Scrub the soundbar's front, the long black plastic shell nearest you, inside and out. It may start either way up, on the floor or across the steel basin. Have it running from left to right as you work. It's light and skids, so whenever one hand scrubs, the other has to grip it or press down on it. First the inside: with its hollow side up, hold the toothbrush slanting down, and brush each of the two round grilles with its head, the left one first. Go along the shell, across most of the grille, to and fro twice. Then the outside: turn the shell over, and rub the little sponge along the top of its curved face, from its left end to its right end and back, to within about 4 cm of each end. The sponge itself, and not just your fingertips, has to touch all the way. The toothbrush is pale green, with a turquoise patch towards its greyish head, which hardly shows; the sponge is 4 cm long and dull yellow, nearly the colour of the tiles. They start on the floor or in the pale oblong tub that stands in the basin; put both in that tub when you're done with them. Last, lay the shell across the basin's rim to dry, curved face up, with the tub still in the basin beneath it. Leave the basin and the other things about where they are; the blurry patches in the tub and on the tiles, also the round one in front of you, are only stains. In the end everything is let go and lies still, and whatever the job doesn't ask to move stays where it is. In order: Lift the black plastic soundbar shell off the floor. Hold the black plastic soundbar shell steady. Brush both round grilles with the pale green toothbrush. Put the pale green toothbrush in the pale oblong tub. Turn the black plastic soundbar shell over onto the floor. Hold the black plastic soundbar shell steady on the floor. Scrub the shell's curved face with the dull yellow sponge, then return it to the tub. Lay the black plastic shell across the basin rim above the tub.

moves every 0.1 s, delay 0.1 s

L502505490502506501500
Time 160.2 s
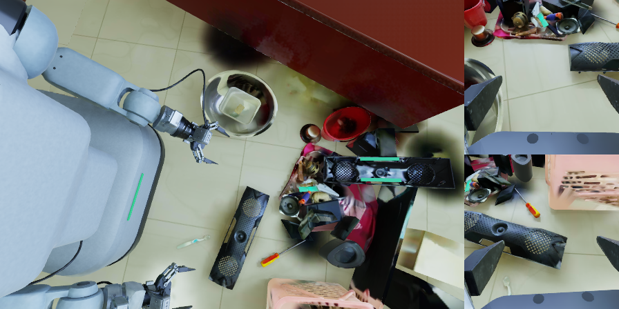C579 R478694183580559494494498400102e332616189 L499696289575560472464502407102e367617343

L504510480503512502500
L508514469505519502500
L509519463506523503500
L511521456507527503500
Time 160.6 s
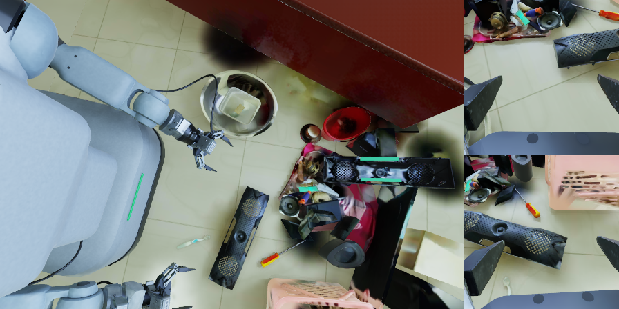C579 R478694183580559494494498400102e332616189 L501701277564565459442506419102e379623349

L512523453508529503500
L513524452508530503500
L514525452508530504500
L514525453508530504495
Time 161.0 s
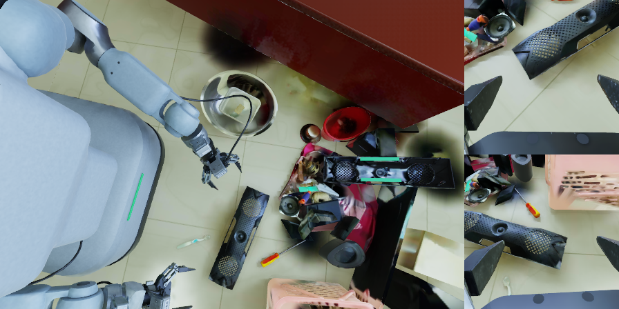C579 R478694183580559494494498400102e332616189 L504711257538573444413508451102e408633355

L515524453508530503495
L514526454509530503495
L515526454509530503500
L515524454508529503500
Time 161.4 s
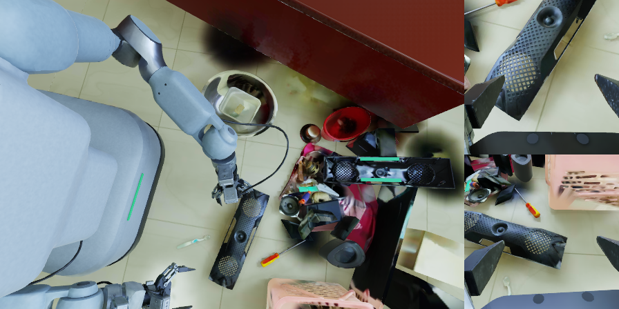C579 R478694183580559494494498400102e332616189 L508721238509581442400506494097e441639346

L515524457508528503500
L513522466507523503500
L512519474507518502500
L509516482506514502500
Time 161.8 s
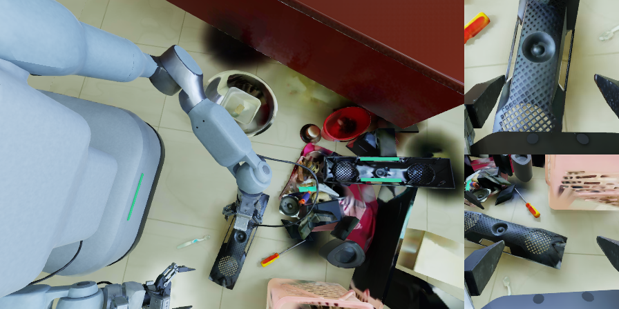C579 R478694183580559494494498400102e332616189 L512728222487586450404502529096e465640327

L507512483504512502500
L506508493503506501500
L504505501
L501503503
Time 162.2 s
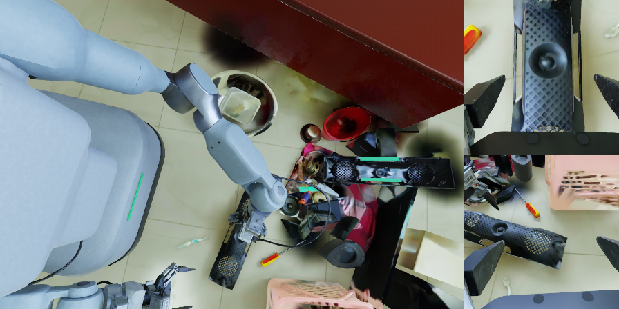C579 R478694183580559494494498400102e332616189 L514731217480587455408499538096e474638317

hold
hold
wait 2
L497509492
L494519484
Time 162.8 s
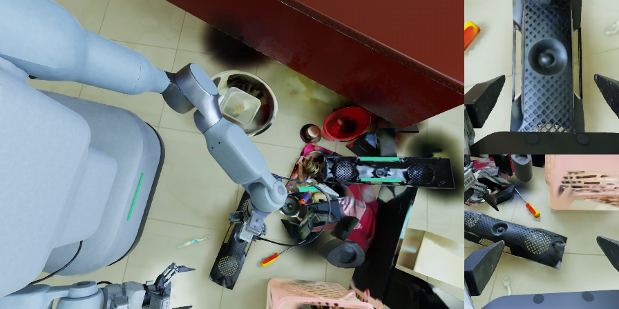C579 R478694183580559494494498400102e332616189 L515733217480587455408499538096e473638315

L491523482
L493524487
L495522492
L495519493
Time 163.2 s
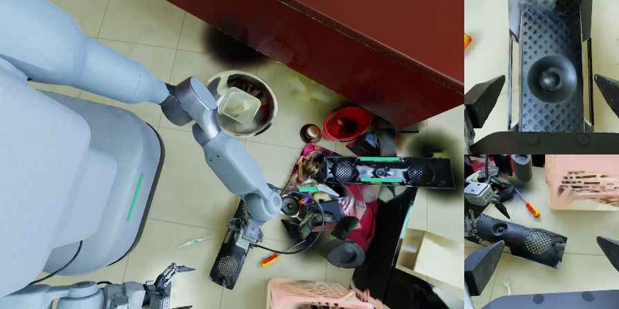C579 R478694183580559494494498400102e332616189 L512741210480587455408499539096e473639308

L498511497500499500462e503498495
L499504500500499500462e504497500
L502501503501500500472
L501500501500500500486
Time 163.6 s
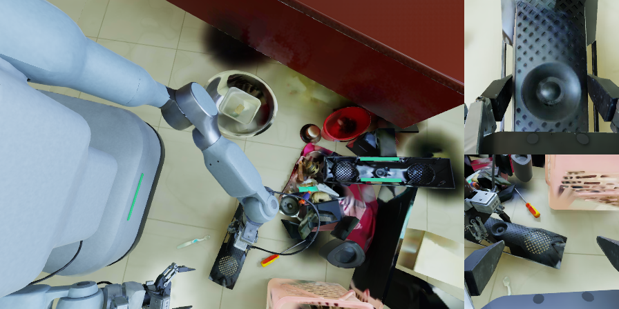C579 R478694183580559494494498400102e332616189 L511744209480587455408499538074e473639306

L501500501500500500486
L500500501500500500486
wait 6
R500490500496498497500 L500489500
R500481500491496493500 L500477501
R500470502485492488500 L496458509497498506490
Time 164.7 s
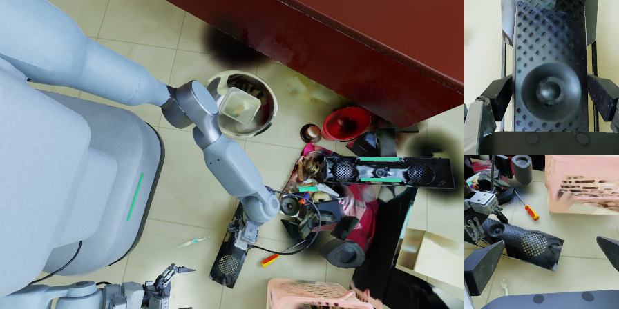C579 R478689182583555492497491400102e331614188 L511740211480588456408498538074e474638310

R500465505480489485500 L492445517494497511490
R501469508478488484500 L492441529492495514490
R501476510478488484500 L489440532491494516490
R501484511477488484500 L486443537491494518490
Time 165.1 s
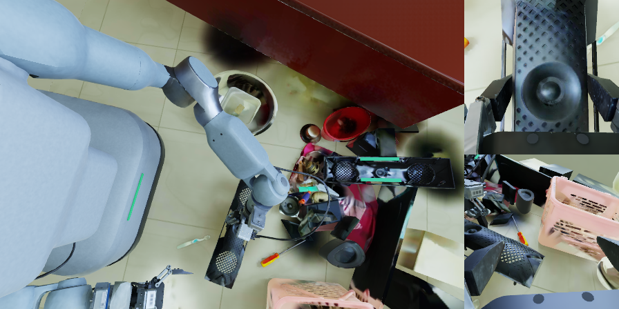C579 R480675185595530494507460409102e329610184 L506718221465577446407481533074e473636325

R501488512477488483500 L487445538491494518490e494485547
R503492513477488483500 L487446540491494518490e494482546
R503494513477488483500 L486448543492494519490
R504495513477488483500 L485448541492494519490
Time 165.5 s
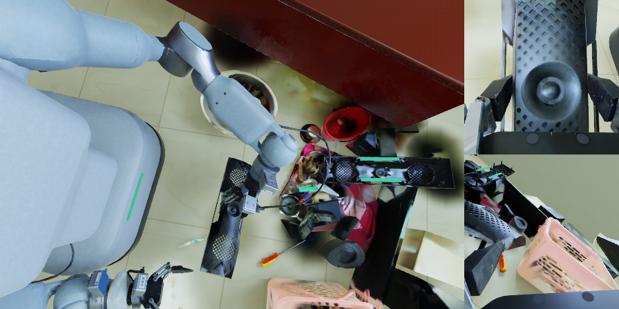C579 R481668191600503506506429429102e332614181 L499695238452557434413460529074e469630344

R505497512477488483500 L486450540492494519490e489478540
R505498512477488483500e524520477 L489457534492495516490e493476536
R505498513477488483500e527519472 L490467531495496513490
R506498514476488483500 L491476520496497509490
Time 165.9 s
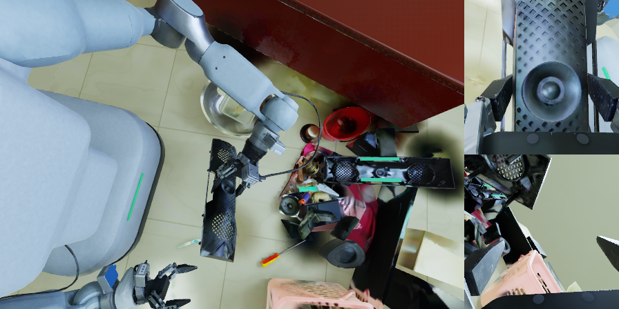C579 R482666197595483526495410458102e341621175 L494677252446537425422443528074e465623357

R506498513476488482500 L494482514497498507490
R506497512476488482500 L497490506498499503490e506484511
R506497512477489483500 L500497502e511483509
R507496513477489482500
